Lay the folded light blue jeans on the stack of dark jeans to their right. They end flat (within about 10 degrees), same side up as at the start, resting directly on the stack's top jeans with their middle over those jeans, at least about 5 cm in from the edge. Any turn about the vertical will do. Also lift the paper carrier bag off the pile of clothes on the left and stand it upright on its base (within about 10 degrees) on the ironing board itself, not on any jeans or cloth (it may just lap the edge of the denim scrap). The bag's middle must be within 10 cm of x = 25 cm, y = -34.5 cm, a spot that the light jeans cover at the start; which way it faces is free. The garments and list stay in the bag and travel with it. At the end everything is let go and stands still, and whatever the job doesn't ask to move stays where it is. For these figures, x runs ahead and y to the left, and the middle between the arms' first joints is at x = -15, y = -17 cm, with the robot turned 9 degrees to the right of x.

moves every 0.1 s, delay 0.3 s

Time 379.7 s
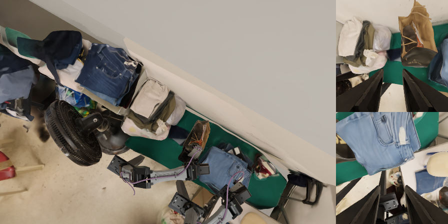C583 R583834177515599500569489428044 L528841238497581558581536453035

L534482492494494474500
L531490494495495480500
L525496496497497485500
L520498498498498489500
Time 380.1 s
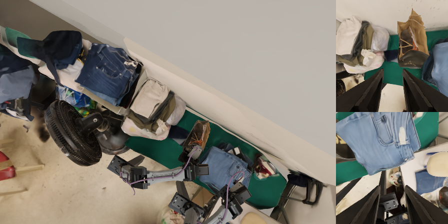C583 R583834177515599500569489428044 L530836237504582557586526456035

L514500500499499493500
L510500501500500496500
L506500501
L503501501
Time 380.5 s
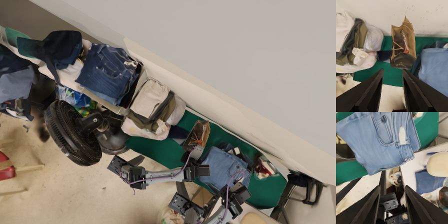C583 R583834177515599500569489428044 L535834236512583554590514459035

L500503501
L499504501
L498504501
L498504501
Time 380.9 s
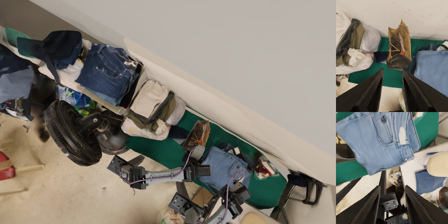C583 R583834177515599500569489428044 L537833236516583554591509459035

L498504501
L498504501
L498504501
L498503501
L498502501
L498501501
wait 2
